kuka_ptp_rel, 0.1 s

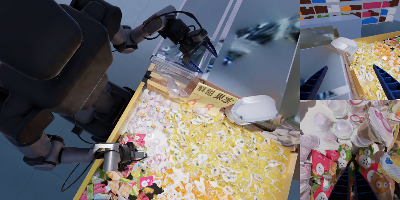R joints -4 -27 24 -99 158 -63 93, 312 -187 62, 31 16 -94, 39 -92 -3, 6. L joints -2 19 38 -135 -121 -69 -66, 435 321 481, 93 -25 -25, -26 -96 -1, 102. Camera 369 -104 1081, -13 25 -96, 89 46 0

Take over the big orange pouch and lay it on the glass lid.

R: PTP_REL {A1 0.22, A2 -0.38, A3 -0.24, A4 -1.48, A5 -0.25, A6 -1.09, A7 0.16}
R: GRIP(0.0)
